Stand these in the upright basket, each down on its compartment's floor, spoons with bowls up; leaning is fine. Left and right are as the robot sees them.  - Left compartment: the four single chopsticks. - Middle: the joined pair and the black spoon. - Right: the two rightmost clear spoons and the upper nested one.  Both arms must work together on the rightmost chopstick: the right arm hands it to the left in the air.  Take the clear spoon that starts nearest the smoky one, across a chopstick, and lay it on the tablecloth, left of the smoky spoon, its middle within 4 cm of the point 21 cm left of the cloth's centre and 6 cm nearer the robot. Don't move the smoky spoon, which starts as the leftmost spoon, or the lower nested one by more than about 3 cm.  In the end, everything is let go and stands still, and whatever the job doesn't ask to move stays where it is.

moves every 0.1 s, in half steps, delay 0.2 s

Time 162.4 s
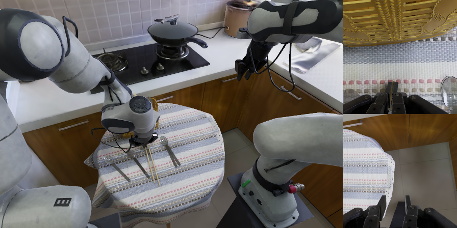C547 R574628419488599512595507531035e595537293 L467700382494597522596499529005e427542325

L504422484507500505495
L493394502520498516495
L478374518531496525495
L469362531539494534495
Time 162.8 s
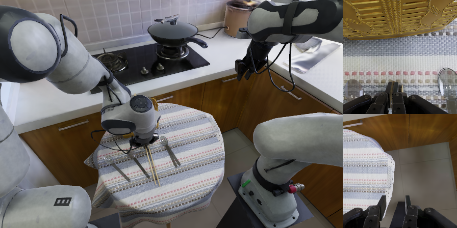C547 R574628419488599512595507531035e595537293 L468696379494597521595499531005e428539319

L470358536542490535495
L472360534544490536495
L475362531543490533495
L477366532543490533495
